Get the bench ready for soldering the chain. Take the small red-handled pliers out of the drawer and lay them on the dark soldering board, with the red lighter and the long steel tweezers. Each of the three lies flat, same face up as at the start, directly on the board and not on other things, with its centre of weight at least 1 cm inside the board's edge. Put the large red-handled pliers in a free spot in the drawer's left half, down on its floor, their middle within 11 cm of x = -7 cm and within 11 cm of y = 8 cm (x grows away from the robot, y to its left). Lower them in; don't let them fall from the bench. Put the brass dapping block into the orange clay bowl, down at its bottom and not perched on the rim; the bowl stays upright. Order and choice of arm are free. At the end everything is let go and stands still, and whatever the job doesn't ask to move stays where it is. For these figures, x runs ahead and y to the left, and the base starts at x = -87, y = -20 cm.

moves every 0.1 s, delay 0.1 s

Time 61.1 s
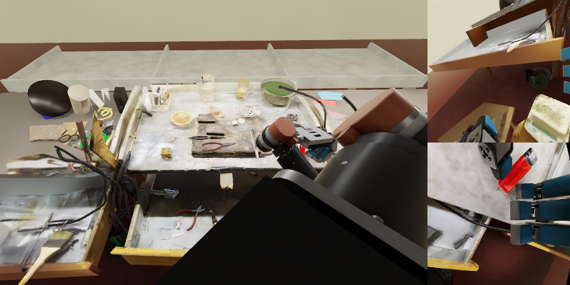C545 R597667405497599486402500521006e579643330 L359709224418539542548507587144e409644155 E456545

R500492501
R500498501
R500500500
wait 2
R487495506500499500500
R474492511500498500500
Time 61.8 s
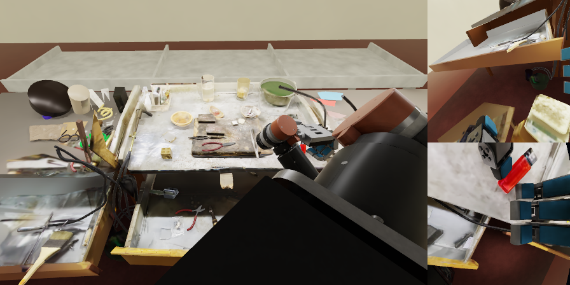C545 R597664405497599487402500521006e578643331 L359709224418539542548507587144e409644155 E456545

R463490516500495500500
R456488520500492500500
R451488521501491500500
R449488522500491500500
R448489523500491501500
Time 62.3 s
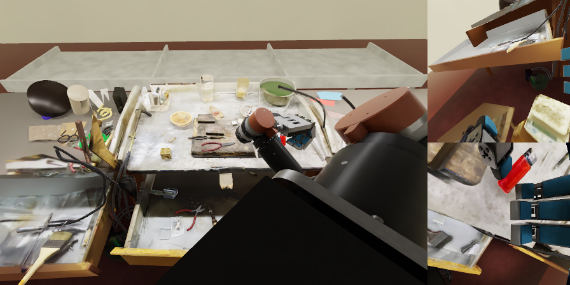C545 R574658414499599486400500508007e565639339 L359709224418539542548507588144e409644155 E456545

R448489523500491501500
R449490521500491500500
R450492521500491500500
R457497519500494500500
R464500516500497500500
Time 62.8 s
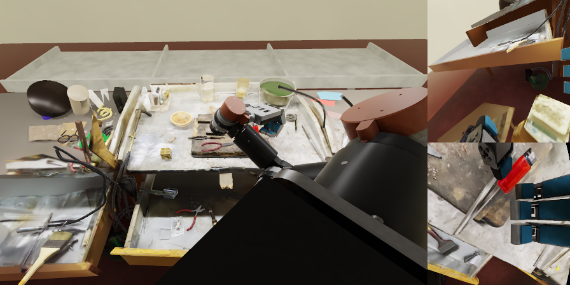C545 R546654426501599486400500491007e549630346 L359709224418539542548507588144e409644155 E456545

R477506510
R489512505
R496512501
R499509500
R500504500500500500516e506499506
